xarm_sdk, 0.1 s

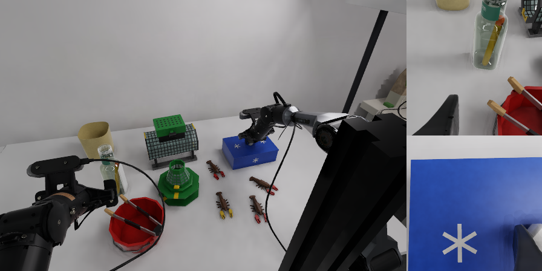R 517 -229 82, 49 3 -87, 6 -100 0, 26. L 235 299 243, 79 1 -61, 1 -100 0, 98. Camera -143 116 650, 78 -18 -60, -22 -98 0
right.set_servo_cartesian([516.9, -228.8, 81.9, -180.0, -29.5, 3.2])
right.set_gripper_position(220)
left.set_servo_cartesian([235.5, 299.0, 242.5, -179.5, -52.2, 0.1])
left.set_gripper_position(832)

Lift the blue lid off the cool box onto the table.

right.set_servo_cartesian([516.7, -229.0, 84.8, -180.0, -29.5, 3.2])
right.set_gripper_position(165)
left.set_gripper_position(839)
